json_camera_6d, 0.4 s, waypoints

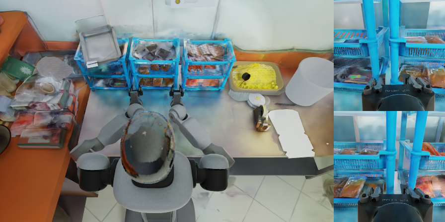R 66 -178 1365, 3 -65 76, 100 3 -1, 39. L -213 -178 1367, -12 -63 77, 99 -10 7, 39. Camera 1193, 0 -51 -86
{"right": {"position": [0.066, -0.178, 1.365], "rotation": [0.016, -0.759, -0.651, 0.999, 0.032, -0.013], "gripper": 0.039}, "left": {"position": [-0.213, -0.178, 1.367], "rotation": [-0.030, -0.772, -0.635, 0.992, -0.099, 0.073], "gripper": 0.039}}

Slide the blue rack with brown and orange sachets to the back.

{"right": {"position": [0.060, -0.143, 1.320], "rotation": [0.017, -0.757, -0.653, 1.000, 0.027, -0.004], "gripper": 0.040}, "left": {"position": [-0.203, -0.143, 1.324], "rotation": [-0.033, -0.772, -0.635, 0.994, -0.095, 0.063], "gripper": 0.040}}
